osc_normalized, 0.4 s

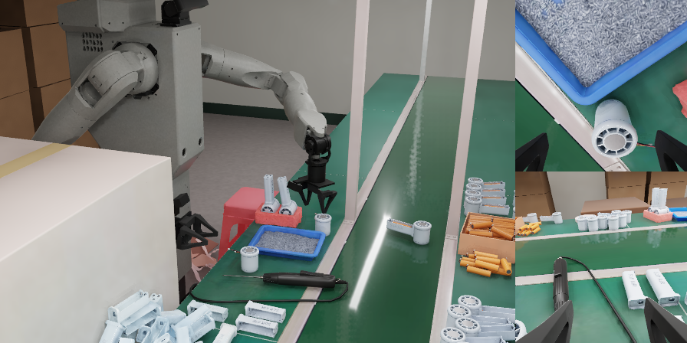R 348 -344 167, 99 -6 -9, -6 -100 -5, 55. L 538 65 122, 0 -1 -100, -83 56 0, 80. Camera 966 -1654 883, -32 88 -34, 94 34 0

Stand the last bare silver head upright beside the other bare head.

[0.000, 0.000, 0.000, 0.000, 0.000, 0.000, -0.23, 0.048, 0.210, -0.003, 0.006, 0.003, 0.187, -0.82]
